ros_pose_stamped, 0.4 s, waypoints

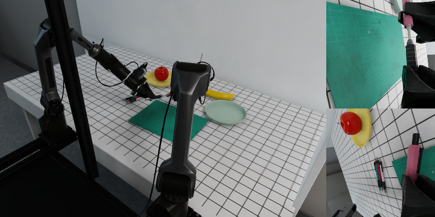R 415 24 100, 35 71 -61, -30 -53 -79, 13. L 321 71 111, 30 -77 -57, -15 -62 77, 13. Camera -351 -530 668, 64 51 -56, 63 -78 1
right_pose: {position: {x: 0.4149, y: 0.0236, z: 0.0996}, orientation: {x: -0.869, y: 0.220, z: -0.092, w: 0.433}}
right_gripper: {position: 0.0131}
left_pose: {position: {x: 0.3212, y: 0.0714, z: 0.1113}, orientation: {x: 0.885, y: 0.001, z: 0.171, w: 0.433}}
left_gripper: {position: 0.0132}

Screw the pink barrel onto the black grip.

right_pose: {position: {x: 0.3994, y: 0.0298, z: 0.1015}, orientation: {x: -0.870, y: 0.216, z: -0.088, w: 0.435}}
right_gripper: {position: 0.0000}
left_pose: {position: {x: 0.3214, y: 0.0716, z: 0.1115}, orientation: {x: 0.885, y: 0.001, z: 0.171, w: 0.433}}
left_gripper: {position: 0.0000}
